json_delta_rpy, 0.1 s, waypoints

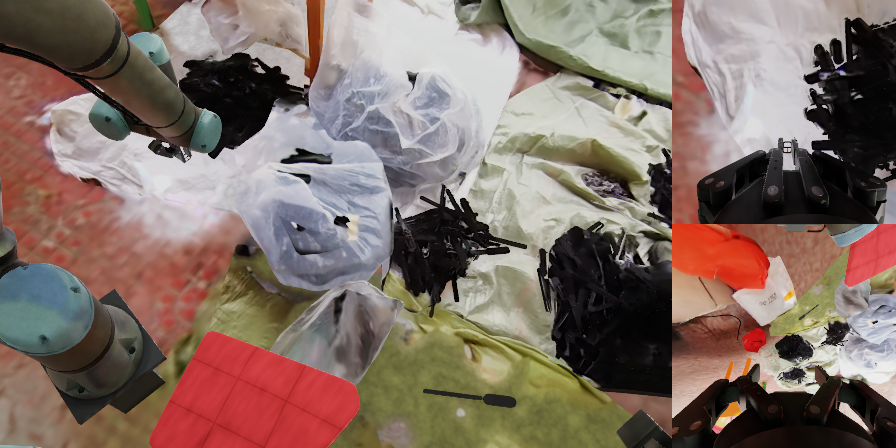R 369 -342 593, 47 0 -88, 1 100 0, 87. L 364 628 55, 0 0 -100, 99 13 0, 15. Camera 119 -177 1101, 32 37 -87, 75 -66 0

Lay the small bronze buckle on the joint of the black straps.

{"left": {"position": {"x": 1.4, "y": -13.8, "z": 84.9}, "rotation": {"roll": 0.1, "pitch": -0.2, "yaw": 0.0}, "grip": 0.00}}
